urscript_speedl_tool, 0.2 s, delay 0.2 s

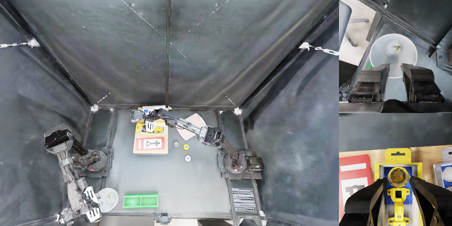R -139 951 376, -52 86 1, 5 2 100, 33. L -349 962 -58, 0 100 2, -49 -2 87, 19. Camera 1135, 2 90 44, 100 -3 0

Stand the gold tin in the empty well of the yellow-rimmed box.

speedl(in_tool([-0.024, 0.005, 0.037, 0.00, 0.00, 0.00]), a=5) # right
rq_move(255) # right
speedl(in_tool([0.000, 0.000, 0.000, 0.00, 0.00, 0.00]), a=5) # left
rq_move(172) # left
